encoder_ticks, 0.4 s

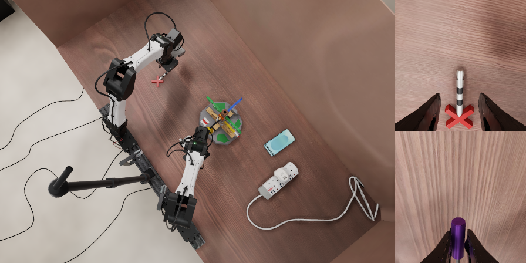R joints 40 100 69 -65 0 -52, 216 -72 76, -8 -8 -99, 100 0 -8, 11. L joints 17 117 88 -61 0 8, 367 370 58, -1 0 -100, 17 -98 0, 38. Camera 181 -132 1406, 8 12 -99, 81 -58 0
2505,3185,2834,1307,2051,1459,11,2237,3379,3051,1351,2047,2141,38

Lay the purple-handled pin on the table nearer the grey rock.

2568,3240,2828,1409,2041,1507,0,2237,3379,3051,1351,2047,2141,38
